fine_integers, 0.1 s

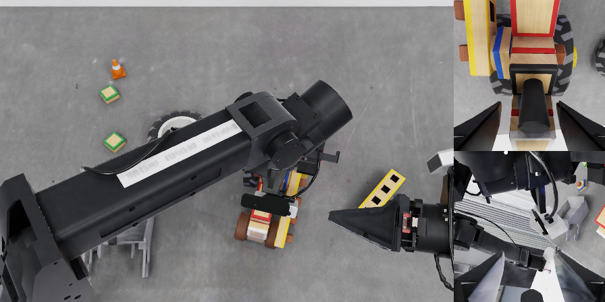R 179 -135 254, 20 96 -20, 31 -26 -91, 46. L 338 -82 158, 50 -12 -86, 23 97 0, 51. Camera -3 2 716, 51 0 -86, 1 -100 1
17917,-13543,25378,-17847,-1436,-4146,4552,33802,-8179,15844,3087,25879,-835,5115

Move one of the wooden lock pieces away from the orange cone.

17921,-13547,25378,-17850,-1431,-4155,4552,33515,-8068,16372,3098,25893,-900,5182
